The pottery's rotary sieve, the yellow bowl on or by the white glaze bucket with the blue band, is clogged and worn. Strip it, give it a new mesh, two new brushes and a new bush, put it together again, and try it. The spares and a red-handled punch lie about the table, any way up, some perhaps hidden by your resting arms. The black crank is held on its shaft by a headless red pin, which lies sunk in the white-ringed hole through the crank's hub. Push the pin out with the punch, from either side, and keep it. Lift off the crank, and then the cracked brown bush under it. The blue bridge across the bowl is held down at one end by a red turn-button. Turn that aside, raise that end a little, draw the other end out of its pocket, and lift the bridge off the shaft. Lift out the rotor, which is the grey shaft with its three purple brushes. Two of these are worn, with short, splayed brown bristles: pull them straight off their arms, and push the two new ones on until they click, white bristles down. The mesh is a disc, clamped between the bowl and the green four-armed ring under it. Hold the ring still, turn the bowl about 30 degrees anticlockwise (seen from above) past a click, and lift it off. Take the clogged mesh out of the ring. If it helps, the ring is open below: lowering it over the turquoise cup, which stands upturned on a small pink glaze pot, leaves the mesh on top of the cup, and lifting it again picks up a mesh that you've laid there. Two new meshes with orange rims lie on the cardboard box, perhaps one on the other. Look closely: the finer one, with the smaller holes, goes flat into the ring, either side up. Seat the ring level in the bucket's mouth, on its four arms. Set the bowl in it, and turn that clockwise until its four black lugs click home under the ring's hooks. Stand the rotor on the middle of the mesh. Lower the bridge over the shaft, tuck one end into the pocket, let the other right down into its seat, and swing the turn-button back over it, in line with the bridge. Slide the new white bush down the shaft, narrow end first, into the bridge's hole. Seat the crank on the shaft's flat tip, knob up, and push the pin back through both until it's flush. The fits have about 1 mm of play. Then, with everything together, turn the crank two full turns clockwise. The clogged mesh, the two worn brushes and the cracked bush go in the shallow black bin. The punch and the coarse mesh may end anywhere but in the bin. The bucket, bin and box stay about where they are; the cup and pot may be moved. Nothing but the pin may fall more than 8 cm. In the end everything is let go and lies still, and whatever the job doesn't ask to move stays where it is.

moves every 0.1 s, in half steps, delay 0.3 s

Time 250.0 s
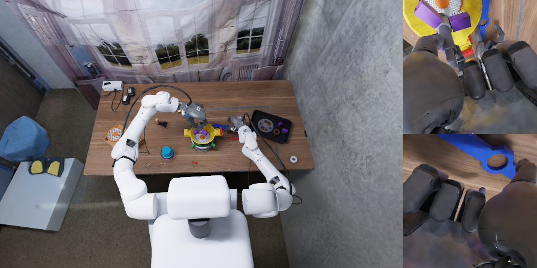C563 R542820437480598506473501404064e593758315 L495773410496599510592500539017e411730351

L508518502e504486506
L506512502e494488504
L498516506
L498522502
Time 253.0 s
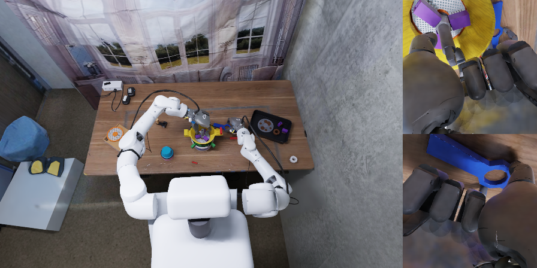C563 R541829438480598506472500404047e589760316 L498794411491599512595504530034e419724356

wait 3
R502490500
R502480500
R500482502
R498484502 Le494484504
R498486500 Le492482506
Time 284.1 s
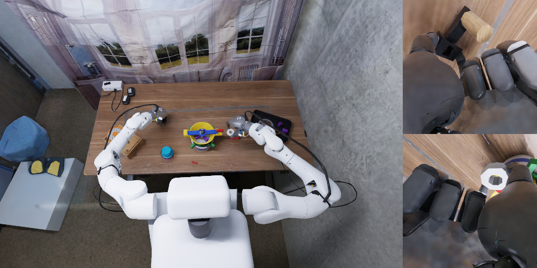C563 R538777402500600499528499404039e620723305 L430820445470595509530500596032e393731336

R433486522502476502490
R435488522502476502490
R429490522500472502490
R435490520500474502490
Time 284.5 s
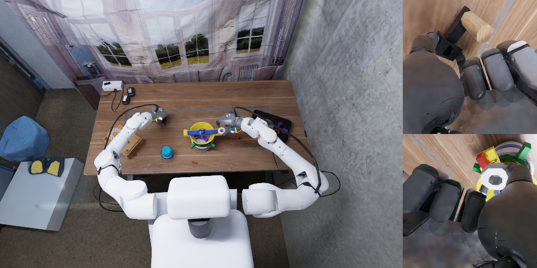C563 R526776405500600499545499411039e615730316 L430820445470595509530500596032e393731336

R441488521502476500490
R447492519502478500490
R451492515500482500490
R461494514500486500490
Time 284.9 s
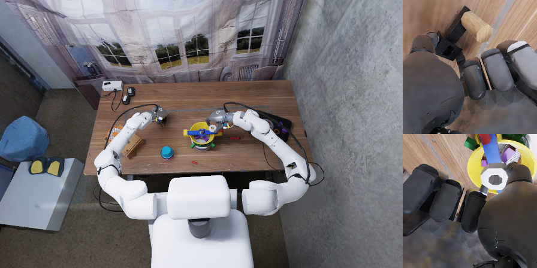C563 R513775408499600499560500420039e607735328 L430820445470595509530500596032e393731336

R471494510500490500490
R482504507500492500490
R486510505500494500490
R488514503
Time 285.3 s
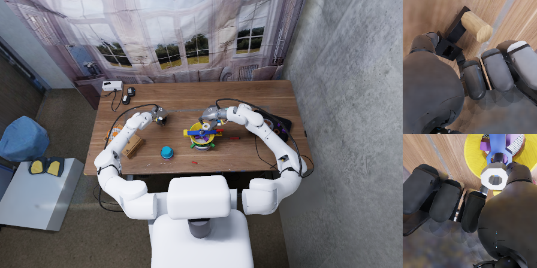C563 R504774410499600499569500428039e601737336 L430820445470595509530500596032e393731336

R488510503500496500490
R488510503500494500490
R488510505
R490510503500496502490
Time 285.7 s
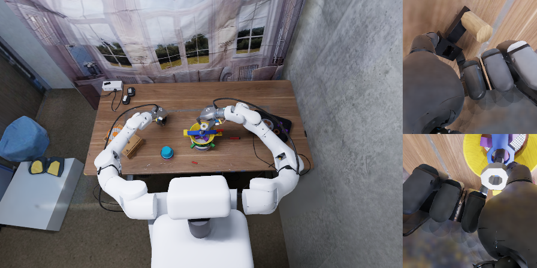C563 R502776411500600499572499430039e598737339 L430820445470595509530500596032e393731336

R492504502
R496500502
R498498502
hold
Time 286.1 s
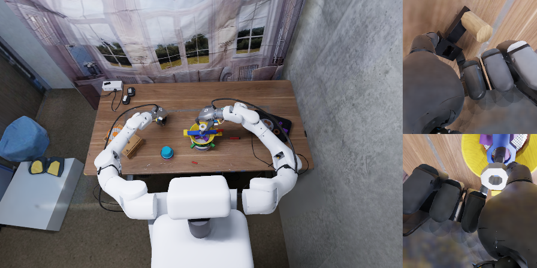C563 R500778411499600499573500432039e597738340 L430820445470595509530500596032e393731336

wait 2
R494504498502500498490
R494510498
R494514496
R498518496
R498514496
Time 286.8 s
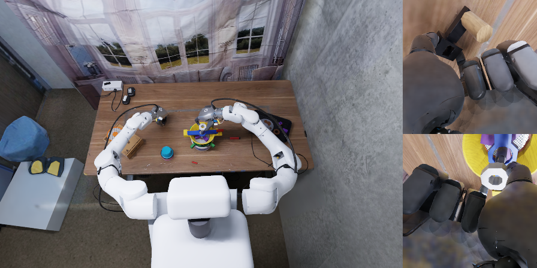C563 R500778412500600500574500432039e596738340 L430820445470595509530500596032e393731336

R500516498
R500518498
R502516498
R500510496
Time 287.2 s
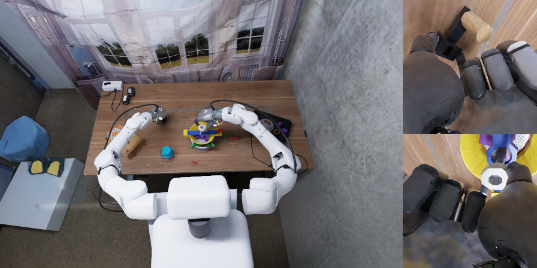C563 R499780411500600500574500432039e596739340 L430820445470595509530500596032e393731336

R500504498
hold
hold
hold
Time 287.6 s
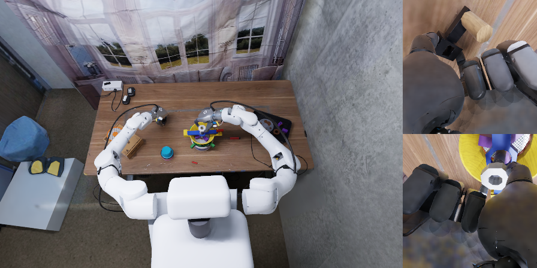C563 R499782411500600500574500432039e596739339 L430820445470595509530500596032e393731336

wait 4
R502508500
R502514500
R502520498
R502520498
R500520498
R500518498
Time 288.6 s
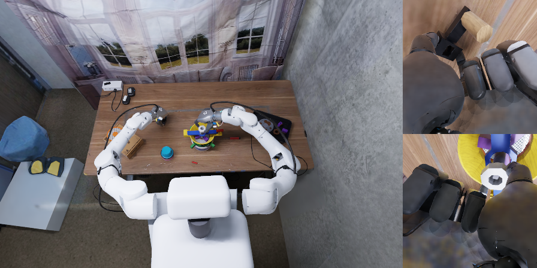C563 R499784411500600500574500432039e596740339 L430820445470595509530500596032e393731336

R500514498
R500512498
R498514498
R500516498
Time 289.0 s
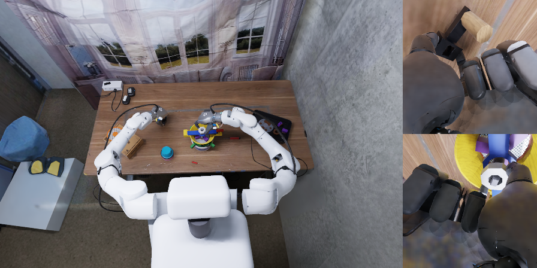C563 R499787411500600500574500432039e596741338 L430820445470595509530500596032e393731336

R500516498
R500510500
R500504498
hold
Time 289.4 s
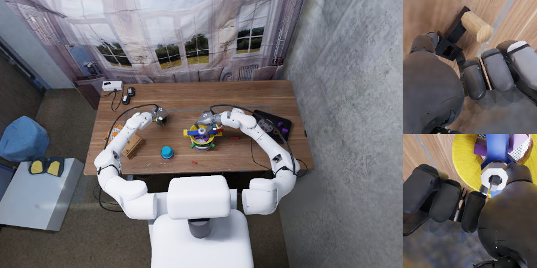C563 R499789411500600500574500432039e595741338 L430820445470595509530500596032e393731336

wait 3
R500502500
R500504500
R502504500500500498518
R502504500500500498518
R500502500500500500515
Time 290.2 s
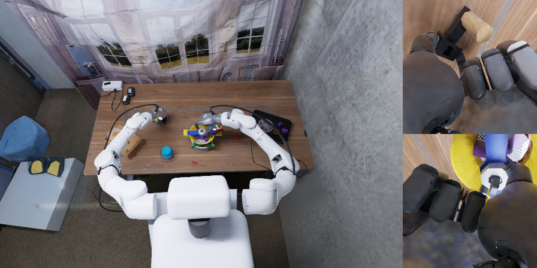C563 R499790411500600500574500432039e595742337 L430820445470595509530500596032e393731336

hold
hold
hold
hold
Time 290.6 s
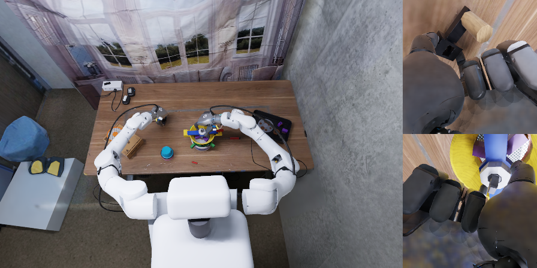C563 R499791411500600500574500433051e595742338 L430820445470595509530500596032e393731336

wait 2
R500470500 L519466491
R500438500 L537432482
R493430484502504500496 L545416483
R486444465504510500500 L541424484
R481466451502510500500 L531440486
R480486439500512500479 L531444486502500498490
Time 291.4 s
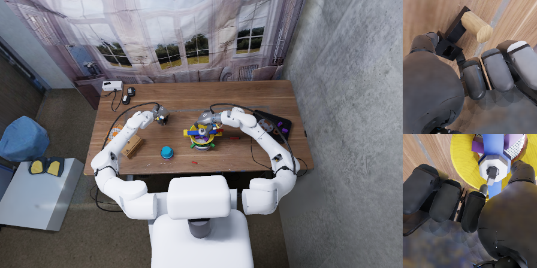C563 R499785410501600499573499432051e596741338 L434813443470595508529501596032e390730334

R480496431500516500479 L529444486
R477502418500516500493 L529442486
R481502441500508500500 L521460491
R479502441498508502500 L525458491
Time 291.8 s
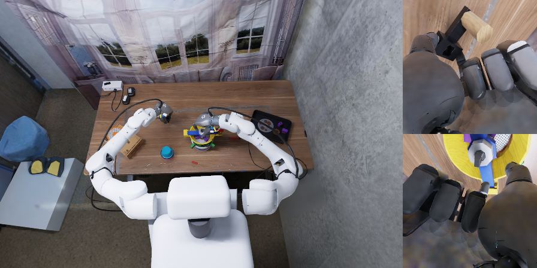C563 R496779401501600500566499425031e598743333 L440801440471595509529500596032e387727331

R482502437500516500500 L531454486
R471504416498516500500 L541444484502500500490
R476504436498508502500 L529460492
R475518444498512502500e489520483 L535466486504500498490
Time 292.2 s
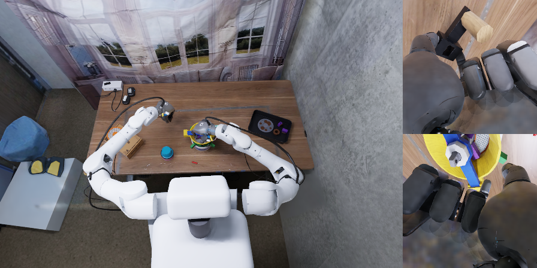C563 R493779391502600501558500419027e599747327 L445793437471595508529500596032e385725330

R479532449500524500500e477532477 L547466477
R472536430496520502500 L554466471
R473550444494518502500 L560474469
R482562467496524502500 L564478470500500498490e518524507
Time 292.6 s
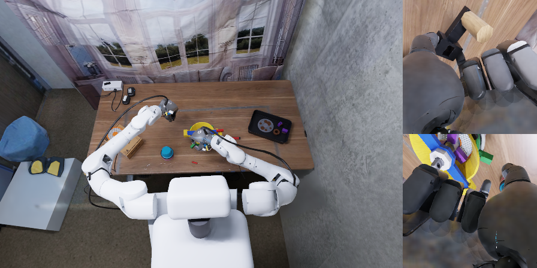C563 R490781381503600503547501412027e596753322 L452786434471595509528499596032e385725330

R485566475494524500500 L566484468e520526507
R487574477494524500492 L568486466
R489576489496526500492 L568486466502500498490
R491572487496524500500 L566490466
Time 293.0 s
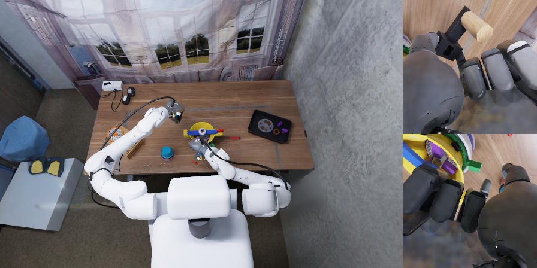C563 R487790375502600503532502405027e588761314 L462781428471595509527499596032e386727331

R491572489496524500496 L570494462
R490574493498526500495 L570492462500500498490
R492572494496524498500 L568490464
R492568492496522498500 L564492466
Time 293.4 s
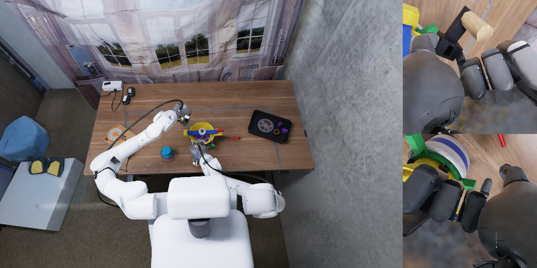C563 R485803374503600502514501401018e579768306 L474778422471595510526497596032e391731333

R494558496498522500500 L556494469
R496552494498518500500e454512459 L552492473
R496542496498516500500e460508466 L541492478
R500532498498512500500 L531494486
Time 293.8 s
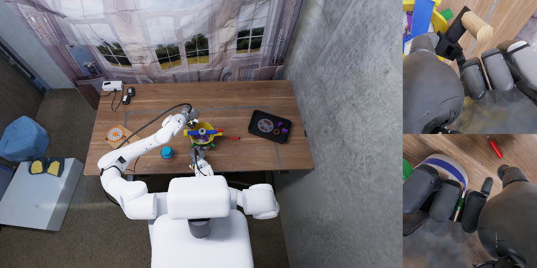C563 R484815374503600501497501400015e569772299 L485777416472595510525497597032e396735336

R502518500500506498500 L525502489
R502506500 L519508491
L517512491
L512512493
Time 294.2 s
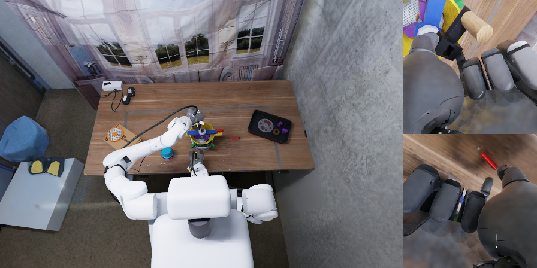C563 R483822374504600500489500401015e562773294 L491776412472596510526497597032e400737339

L512512493500498500490e504496508
L512512493e504494508
L512508495
L508502496
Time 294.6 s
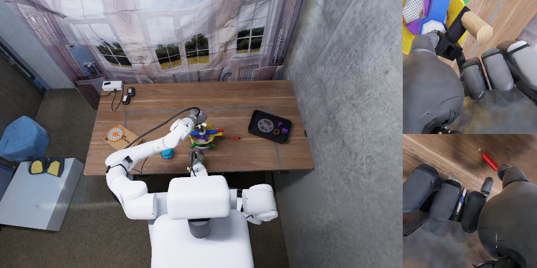C563 R483823374504600500488501401015e562773293 L494777411473596510526497597032e402738339

Re497500490 L504500500
Re497500490
hold
hold
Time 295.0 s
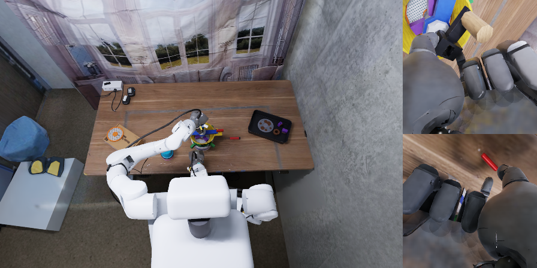C563 R483823374504600500488501401015e562773293 L495779410472596510525497597032e403737340

hold
hold
hold
hold
hold
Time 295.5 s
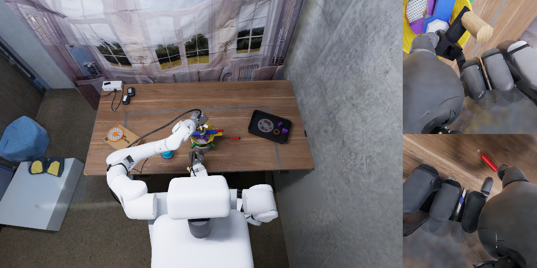C563 R483823374504600500488500401015e561773292 L496779410472596510525497597032e403737340

hold
R499512510504502502500
R501524518510502501500
R503532510506502498500
R502530500
R500524498
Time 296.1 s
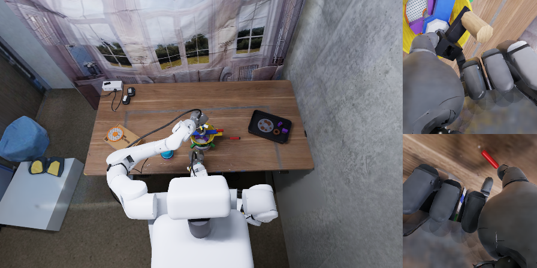C563 R483824375503600503487503401015e561773292 L496779410472595511525497597032e403737340

R502520498
R500514498
R500508498
R500506498500502500493
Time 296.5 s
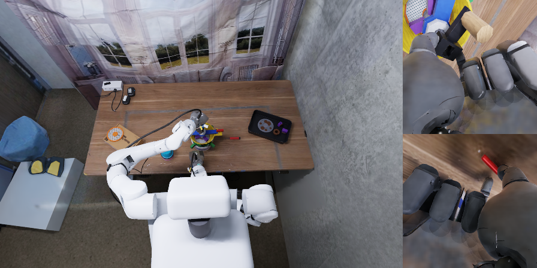C563 R483829377504600505487505401015e561773292 L496779410472595511525497597032e403737340

R502506498500502500493
R502506498
R500506498498500500505
R500506496498500500496
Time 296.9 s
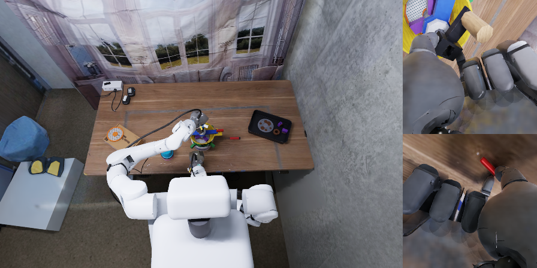C563 R483830377504600505487506401006e560774291 L496779410472595511525497597032e403737340

R502506496
R502506498
R502506498
R502506498
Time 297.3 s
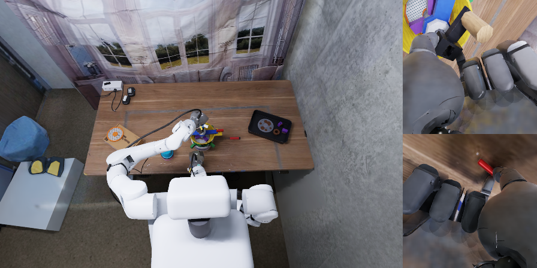C563 R483830377504600505486506401003e560774291 L496779410472595511525497597032e403737340

R502492496
R502480494
R501464488
R497450486
R497468488
R496488494
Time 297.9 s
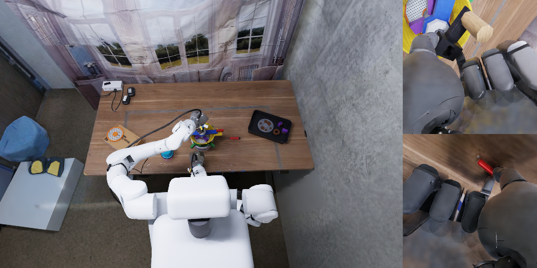C563 R484828375505600503486504401003e561773291 L496779410472595511525497597032e403737340

R498496500
R498494500
R498494500
R498496502
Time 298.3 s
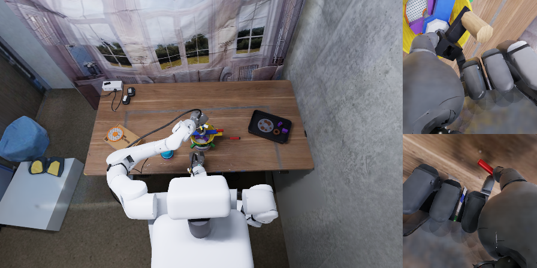C563 R483824374504600504486504401003e561773291 L496779410472595511525497597032e403737340

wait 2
L502508502498502498490
L502512502
L498512502
L498512500
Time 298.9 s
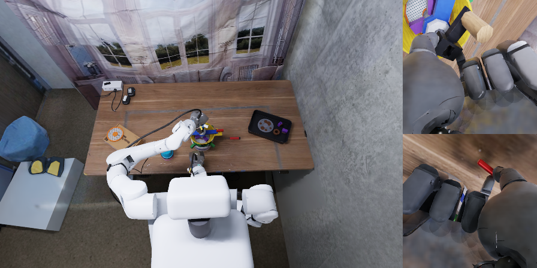C563 R483823374504600504486505401003e561773291 L496779410473596511526497597032e403737340

L498514500
L498516498
L498518496
L498512498
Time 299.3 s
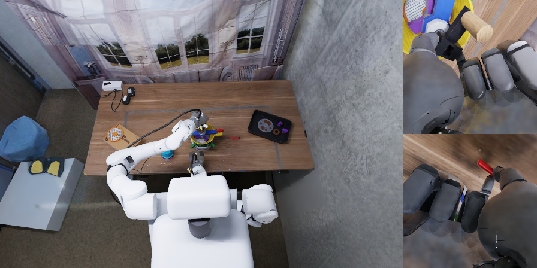C563 R483823374504600504486505401003e561773291 L496781411473596510526497597032e403738340

L498508498
L498504498
L500504498
L500504498
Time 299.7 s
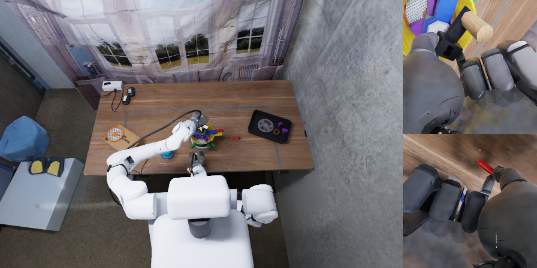C563 R483823374504600504486505401003e561773291 L496783411473596510526497597032e403739339

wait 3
L500506498
L500512500
L498514500
L498514500
L500514500
L500516500
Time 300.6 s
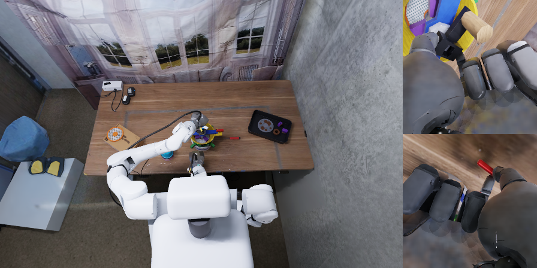C563 R483823374504600504486505401003e561773291 L496784411473596510526497596032e403739339

L500510500500514500490
L500504500500524500490
L490504501500526502490
L490504503500526502490
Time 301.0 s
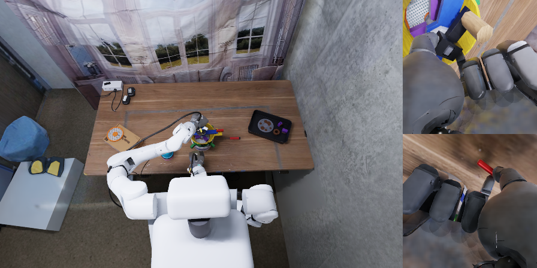C563 R483823374504600504486505401003e561773291 L497787411474596511528497596032e402739338

L490504503498526502490
L490504503498526502490
L490504503500526502490
L492504504500526502490
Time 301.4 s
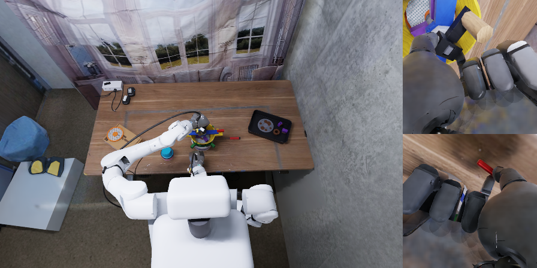C563 R483823374504600504486505401003e561773291 L497787411477596516546496589032e397735337

L492504506500524502490
L492504506500524502490
L492504504500514502490
L492504504
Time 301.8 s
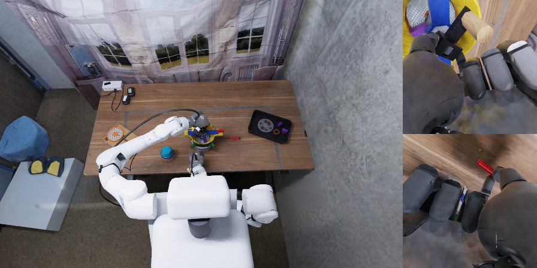C563 R483823374504600504486505401003e561773291 L497787411481596520562496578032e395731338

L494504500
L494504500
L494504500
L494504500
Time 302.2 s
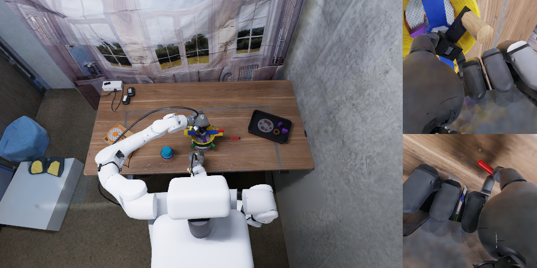C563 R483823374504600504486505401003e561773291 L497787411482596522569496572032e394728339

L496504500
L496504500
L496504500
L496504500
L498504500
L498504500
L498504500
L498504500
L498504500
L498504500
L498504500498500502524
L498504500498500502524
L498504500500500502520
L506492500
L508492500
L504494502
L502496502
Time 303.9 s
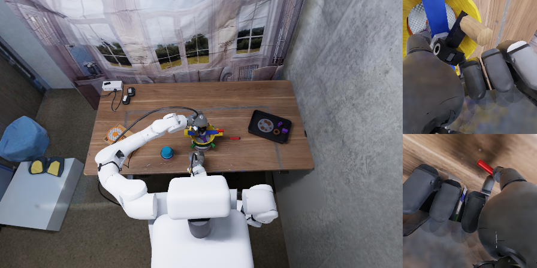C563 R483823374504600504486505401003e561773291 L495788411480596521569498573050e394728340

L502496502
hold
R515468491502490500500 L500468496
R527436482502480500500 L500440492
R537414486502472502500 L496418492
R536410494502470504500 L490416491502502498500
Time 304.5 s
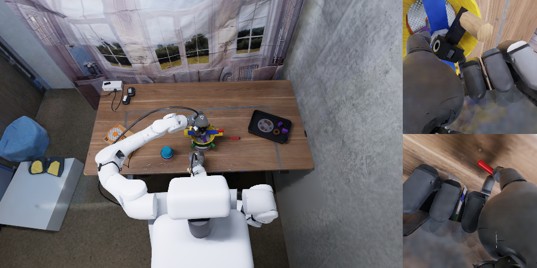C563 R484822373504600504488505401003e563773291 L496787411481596521569498572050e394728340

R537416510506470502500 L465438480504506496500
R535426514506472502500 L444462473504508496500
R531438516504476500500e576454529 L436482470502506498500
R531440518506476500500e572450528 L436492468502508498500
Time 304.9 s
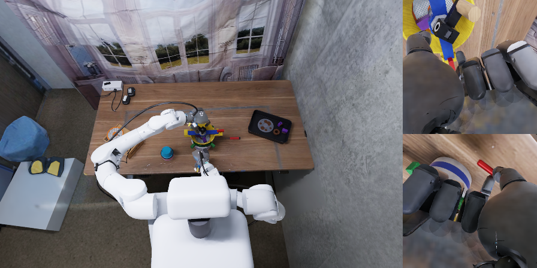C563 R490809370502600505507504400003e580768295 L495773408483596521570497571050e391723339

R531440518506474502500 L434496464502510498500
R535440520506476500500 L428500464500508498500
R533436524506476500500 L426502464500508498500
R531438526506474500500 L426502462500510498500
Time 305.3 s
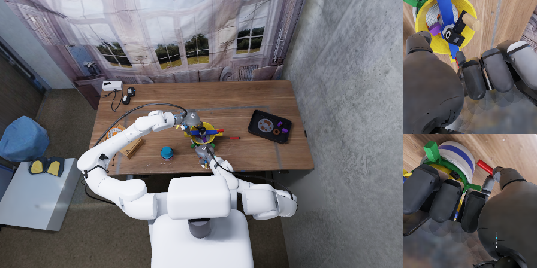C563 R495798371500600506526505404003e596758302 L485768402487596524574493566050e382717330

R532438530508474500500 L430502460500510496500
R516446541508474498500 L453508447502512494500e476480438
R501456550508474498500e510468531 L470518434502516494500e481488443
R497466552506478500500e498490528 L488522429500518494500
